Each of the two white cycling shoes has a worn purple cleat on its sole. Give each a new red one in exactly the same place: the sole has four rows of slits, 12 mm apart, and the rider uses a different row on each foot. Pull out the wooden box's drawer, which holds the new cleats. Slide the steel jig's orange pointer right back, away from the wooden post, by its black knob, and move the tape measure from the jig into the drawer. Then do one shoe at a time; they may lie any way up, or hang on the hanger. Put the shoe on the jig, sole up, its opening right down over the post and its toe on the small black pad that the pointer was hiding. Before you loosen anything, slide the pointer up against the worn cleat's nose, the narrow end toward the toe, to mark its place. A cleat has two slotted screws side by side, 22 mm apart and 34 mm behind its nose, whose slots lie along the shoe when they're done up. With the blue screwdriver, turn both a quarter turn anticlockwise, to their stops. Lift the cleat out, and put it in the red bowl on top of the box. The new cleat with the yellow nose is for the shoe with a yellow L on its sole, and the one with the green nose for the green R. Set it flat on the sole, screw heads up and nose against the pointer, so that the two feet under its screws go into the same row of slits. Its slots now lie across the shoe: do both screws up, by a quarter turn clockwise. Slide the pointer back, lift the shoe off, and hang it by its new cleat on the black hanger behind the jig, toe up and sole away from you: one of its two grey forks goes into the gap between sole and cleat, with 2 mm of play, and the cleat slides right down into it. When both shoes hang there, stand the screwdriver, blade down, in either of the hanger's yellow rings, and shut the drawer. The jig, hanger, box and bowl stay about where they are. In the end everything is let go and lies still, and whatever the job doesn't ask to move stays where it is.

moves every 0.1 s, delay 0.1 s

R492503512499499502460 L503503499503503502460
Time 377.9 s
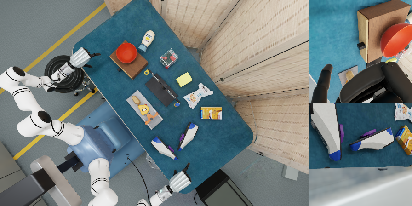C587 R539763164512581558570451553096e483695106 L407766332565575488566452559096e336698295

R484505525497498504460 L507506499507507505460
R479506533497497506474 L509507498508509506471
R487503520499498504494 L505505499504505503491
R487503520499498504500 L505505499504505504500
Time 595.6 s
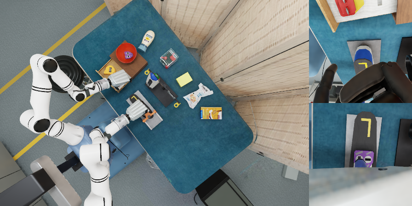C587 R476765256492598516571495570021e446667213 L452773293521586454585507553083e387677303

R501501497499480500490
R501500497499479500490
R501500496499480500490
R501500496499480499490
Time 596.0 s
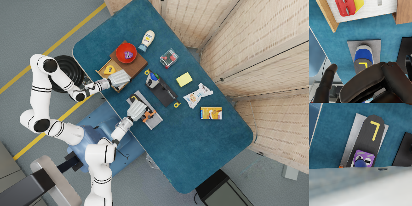C587 R475765256487598513549495587021e452667212 L452773293521586454585507553083e387677303

R501500497499480499490
R502500497499480500490
R502500497500481500490
R502500497500481500490
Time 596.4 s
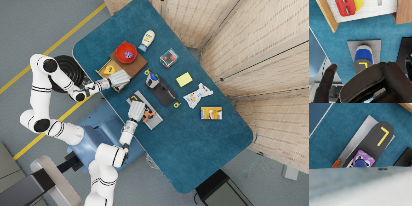C587 R475765255485598509521495598021e462666209 L452773293521586454585507553083e387677303

R502500498500480500490
R503500499500480500490
R503500499500480500490
R503500499500480499490
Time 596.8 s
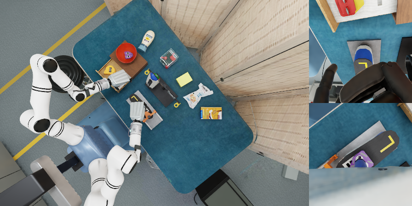C587 R475765255482598504493495600021e472666204 L452773293521586454585507553083e387677303

R503500499500480499490
R503500499500480499490
R503500500500480499490
R503500500500480498490
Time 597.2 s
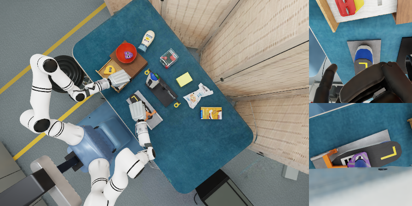C587 R475765254481598499465495593021e478668200 L452773293521586454585507553083e387677303

R504499500500479498490
R503500500501479499490
R503500501501479499490
R502501500501480499490
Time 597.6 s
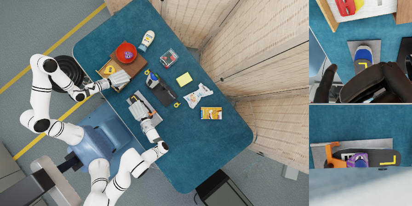C587 R476765254482598493439495579021e482673199 L452773293521586454585507553083e387677303

R501501500501479498490
R501501500501479499490
R501501501501487499490
R500501501501495499490
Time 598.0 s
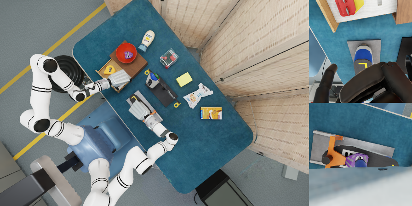C587 R476765254486598489421495560021e485682199 L452773293521586454585507553083e387677303

hold
hold
hold
hold
R499499499500505500490 L509503488498499498478
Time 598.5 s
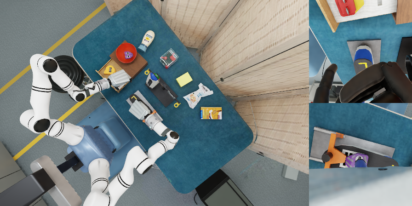C587 R476765255487599490419495558021e485683198 L452773293521586454585507553083e388677303

R499498499500510500490 L518505476496498497478
R500496500499512501490 L522506471496498497489
R501490500499507501490 L522506473496498497500
R501485501 L521506472496498497500
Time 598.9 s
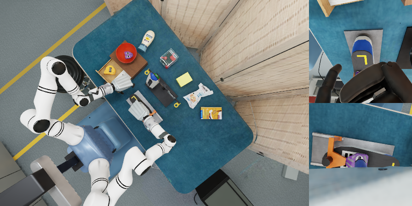C587 R476764254485598491426495567021e484678199 L458775285525583451584507554065e395683301

R502484501 L520506473496498497500
R510486494501501500490 L521506473496497497500
R518486486 L522506472496497497500
R522487484502501500490 L521505472496498497500
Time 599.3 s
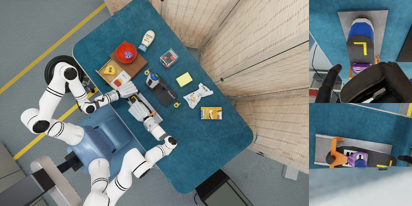C587 R477759252484598491426494568021e484674197 L466777273530580447582507557065e404692297

R526489483 L520506474497498497500
R529491480501502499490 L520506475497497497500
R532492477 L520506473496497497500
R521494486 L513503483497498498500
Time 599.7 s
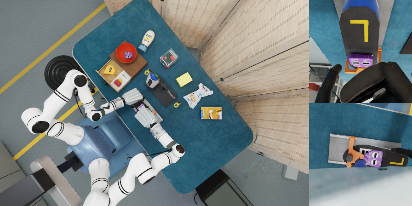C587 R487755244484598492427493568021e489673192 L474780263535576444580507559065e411699291

R522498486500502498490 L504501493
R525499482499502498490
R530500478498503498490
R522499485
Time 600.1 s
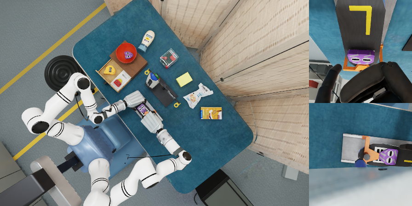C587 R495754237485598491429495570021e493675187 L476780260536574443580507560065e413702288

R518500488
R517501489500502499490
R516502489
R513501491501501500490
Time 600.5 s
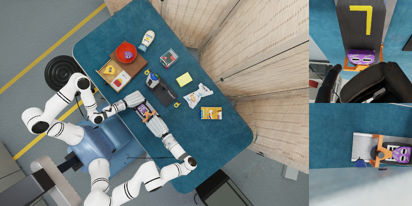C587 R502755231485598491430496571021e496678183 L476780259536574443580507560065e413702288

R511501493
R508501495500501500490
R507500497
R507500497
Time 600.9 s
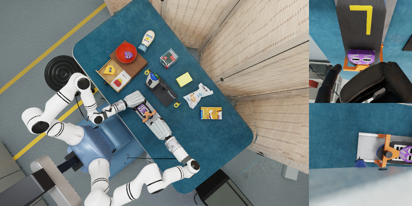C587 R506755228485598491431496572021e498681179 L476780259536574443580507560065e413702288

R507501496501501500490
R507501496
R505500498
R503499501
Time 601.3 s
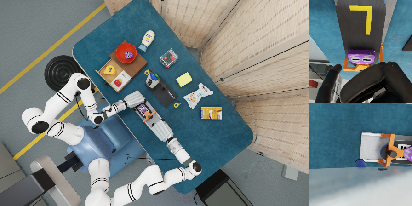C587 R508756226484598491431495573021e499683177 L476780259536574443580507560065e413702288

R501499502
hold
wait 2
L502504498505500504500
L504508495510500508500
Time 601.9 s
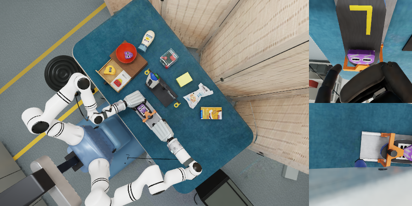C587 R508756226484598492431495572021e500683177 L476781260535575445580507560065e414702287

L504508492509500508500
L503507494507500507500
L502506497506500505500
L502506498503500502500
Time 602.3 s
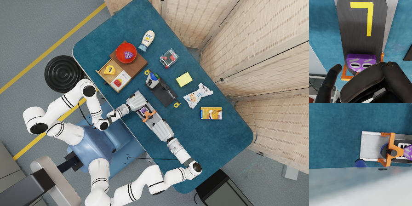C587 R508756227485598492431495573021e500683177 L477784257527585455579507561065e421703279

L500507499
L499508500
L499507500
L500504501
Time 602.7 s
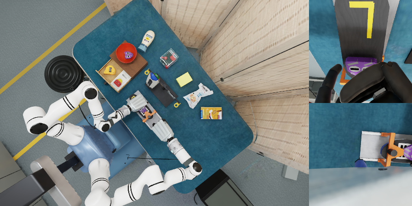C587 R508756227484598492431495573021e500683177 L477786257526586456579507561065e422704277

hold
hold
hold
hold
L499501500500500501460
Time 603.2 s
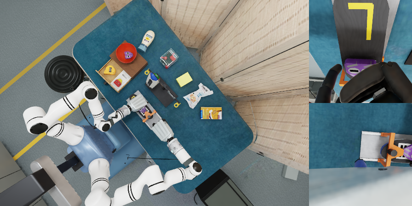C587 R508756227484598492431495573021e500683177 L478787257526586456579507561065e422704277

L499500500500500501460
L500500500500500500460
L500500500500500500460
L500500500500500500460
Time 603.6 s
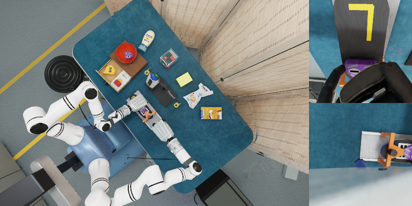C587 R508756227484598492431495573021e500683177 L477787257526586456579508561049e422704277

L500494500
L499488500
L498477505
L497470508
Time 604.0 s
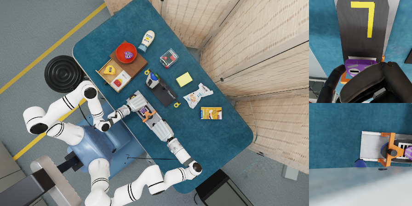C587 R508756227484598492431495573021e500683177 L477784257525586456579508561049e422702278

L494476521502499500490
L491486529502499501490
L489493532502499502490
L489495532
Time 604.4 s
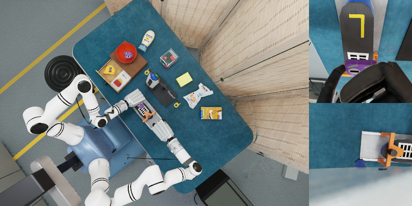C587 R508756227484598492431495573021e500683177 L474776266525587458578507562049e418694285

L489495533502500502490
L489495534502499502490
L490495533501499501490
L489495535502500502490
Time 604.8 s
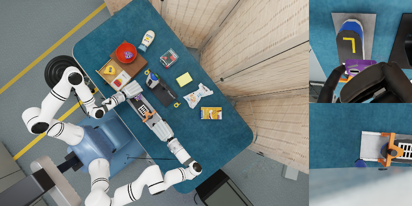C587 R508756227484598492431495573021e500683177 L470774279523589460578508563049e410688293

L489495535
L490496534501500502490
L489497535501500503490
L491496536
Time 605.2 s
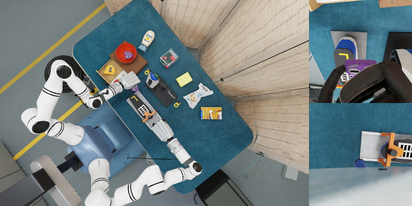C587 R508756227484598492431495573021e500683177 L466772293520590462578509562049e401682298

L491496537501500502490
L491496536502500503490
L492496536501500503490
L491497536501500502490
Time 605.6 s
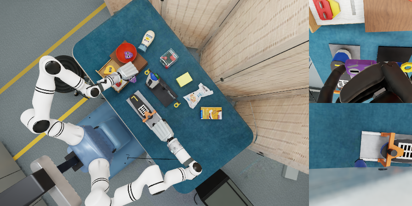C587 R508756227484598492431495573021e500683177 L463771307517591463578511562049e393676301

L490498537502500502490
L490499536502500502490
L491499536502500502490
L490501536503501502490
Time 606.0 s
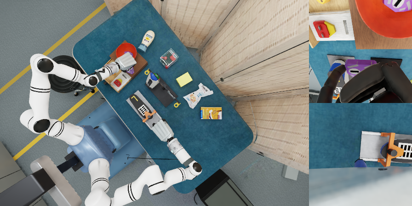C587 R508756227484598492431495573021e500683177 L460770322514592465577512562049e387673302

L490501535503501501490
L489503535504501501490
L489503536504500501490
L491504533504500501490
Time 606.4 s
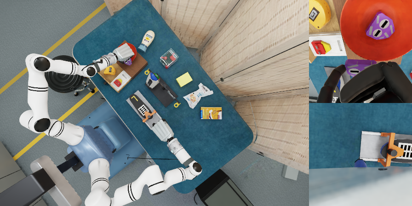C587 R508756227484598492431495573021e500683177 L456771336512594469578510562049e382674304

L495502519
L497505514502501500490
L497508515
L495509517502500501490
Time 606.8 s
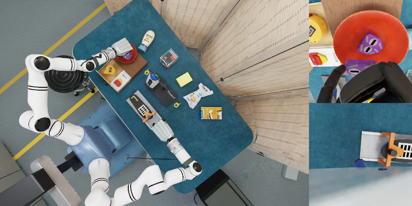C587 R508756227484598492431495573021e500683177 L454773345511596472578509562049e380677305

L497506512
L499508505
L499509502
L501508500
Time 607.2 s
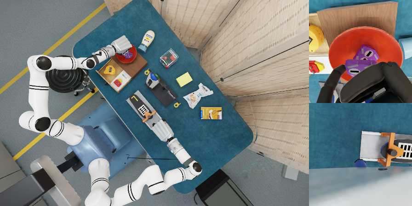C587 R508756227484598492431495573021e500683177 L453776349510596474578508562049e379681305

L501507501
L501507501
L500508500
L501506500
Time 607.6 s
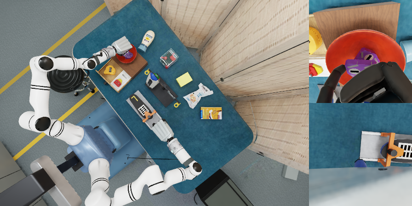C587 R508756227484598492431495573021e500683177 L453779349510596474578509562049e380684306

L501503501
hold
hold
hold
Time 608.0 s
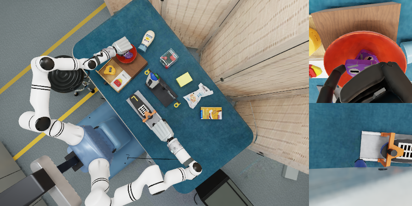C587 R508756227484598492431495573021e500683177 L453781349510596474578508562049e380686306

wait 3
L500500500500500500520
L500499499500500500520
L499487496502504499514
L497476492504507499505
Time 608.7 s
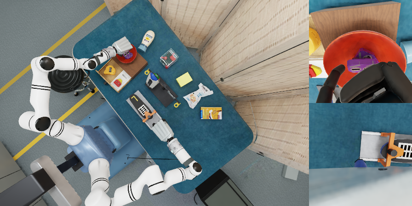C587 R508756227484598492431495573021e500683177 L453780349510596474579508561055e378686306

L495481489508512499500
L494493484510516499500
L492501480510517499500
L494500480510517499500
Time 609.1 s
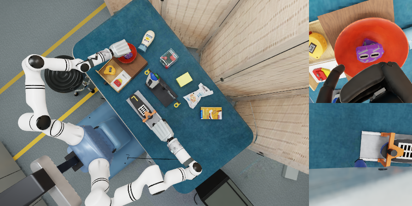C587 R508756227484598492431495573021e500683177 L451774344508598484589500546055e368685306

L494499480510517499500
L494500480510517498500
L493502480510517499500
L493503479511517499500e478513493
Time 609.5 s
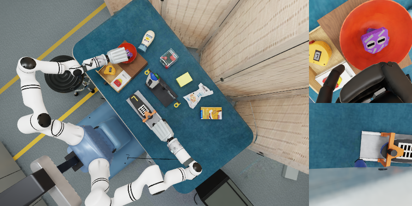C587 R508756227484598492431495573021e500683177 L448774336508600496597493523055e356691305

L493504479511517499500
L492505479511518499500
L491508480512518499500
L491509480512518499500
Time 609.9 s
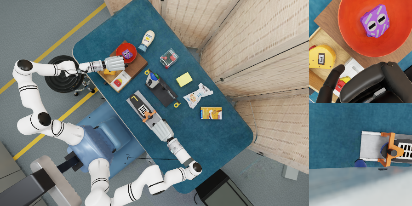C587 R508756227484598492431495573021e500683177 L446775328512599508599489498055e350695303

L491511478511517499500
L491512478511517499500
L491514477510517499500
L490515478510517499500
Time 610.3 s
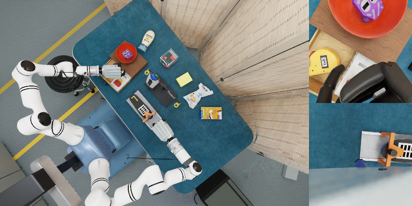C587 R508756227484598492431495573021e500683177 L442780320517596520595489472055e350698302

L491516476510517498500
L491516476511518498500
L491515477510516499500
L492513481508513499500
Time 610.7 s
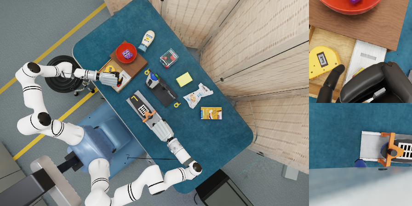C587 R508756227484598492431495573021e500683177 L438786311525592530586493449055e352703302

L494511485505511499500
L497506491503506499500
L498504493503505499500
L497505492503506500500
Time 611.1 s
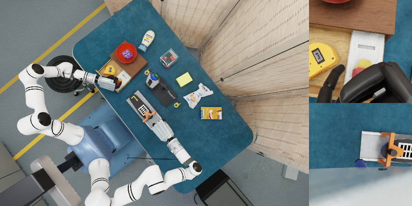C587 R508756227484598492431495573021e500683177 L436789306531589533578496438055e353707301

L496506492503506500500
L498504492503505499500
L498504493503504499500
L497505493502504500500
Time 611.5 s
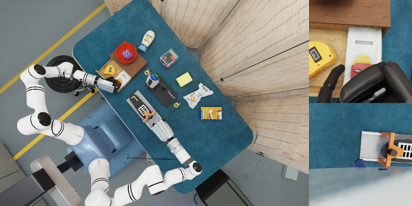C587 R508756227484598492431495573021e500683177 L435791303534588535574498432055e354708301

L496505493502504500500
L498503495502503500500
L500501497
hold
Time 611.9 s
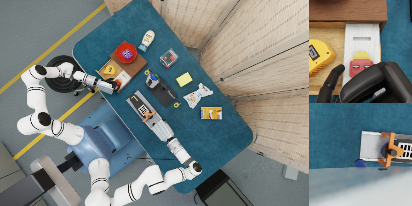C587 R508756227484598492431495573021e500683177 L434793302536587535571500429055e354710300

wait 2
L502507500500500500510
L503512501500499500510
L503510501499499500507
L502507501
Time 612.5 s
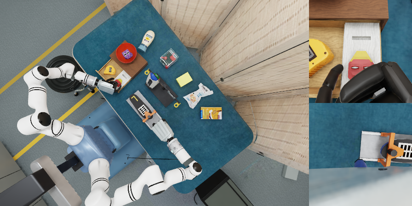C587 R508756227484598492431495573021e500683177 L435796302535587536571500430061e355712300

L502507501
L501508501
L501505500
L501505500
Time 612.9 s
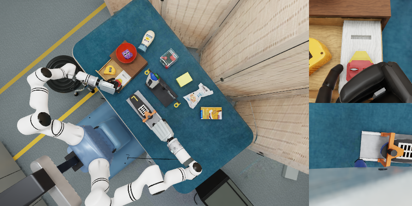C587 R508756227484598492431495573021e500683177 L435798302535587535572499430062e357716299

L500506499
L500507499
L500504499
L499502500
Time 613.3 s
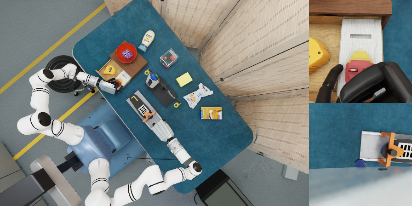C587 R508756227484598492431495573021e500683177 L436800302536587535572499430062e358718298

L499502500
L499502500
L499502499
L499502499
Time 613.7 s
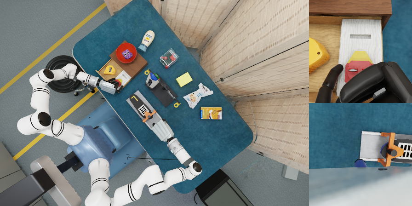C587 R508756227484598492431495573021e500683177 L436800302536587535572499430062e358718298

L499502500
L499502500
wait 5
L499501499501500501460
L499501499501500501460
L499502501500499501460
L498502501500499500460
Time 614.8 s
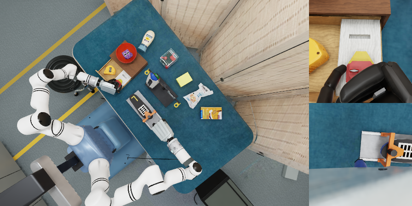C587 R508756227484598492431495573021e500683177 L436800302536586535571499430049e358717298

L499502501500500500460
L499487501
L498473501
L498468504496496498490
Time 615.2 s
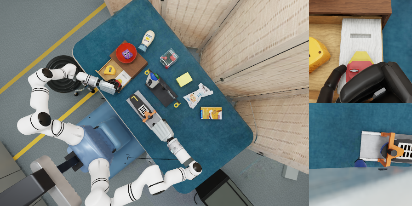C587 R508756227484598492431495573021e500683177 L435798302535587535571500430049e357716298

L498473507492493496490
L495480510488491494490
L494483512485489492490
L494486514485488492490
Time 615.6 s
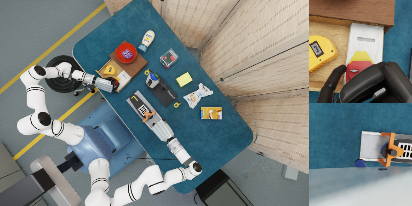C587 R508756227484598492431495573021e500683177 L432790304535590526578488438049e352710299

L494486513485488492490
L494486513486488492490
L493486513486488493490
L493486514485488493490
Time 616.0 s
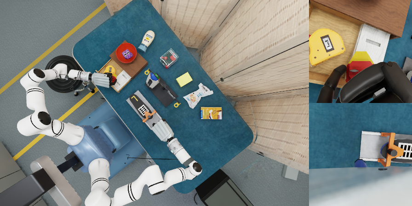C587 R508756227484598492431495573021e500683177 L429787309538592512585470456049e349714296

L493486515485488492490
L493486514486488492490
L493487514486488492490
L493488514485488492490
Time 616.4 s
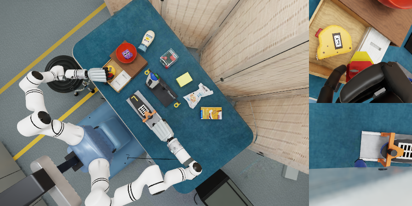C587 R508756227484598492431495573021e500683177 L425784314544590498587456479049e345717294

L492489514486488493490
L491491515486488493490
L492492515485488493490
L492493516486487493490
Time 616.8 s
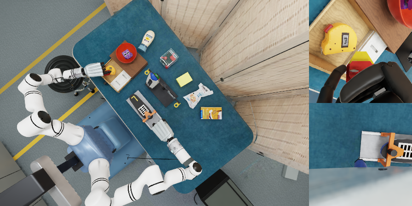C587 R508756227484598492431495573021e500683177 L421782318552584486585448504049e342718291

L492494516486487493490
L492496514485488493490
L492496515485488493490
L492498515486488493490
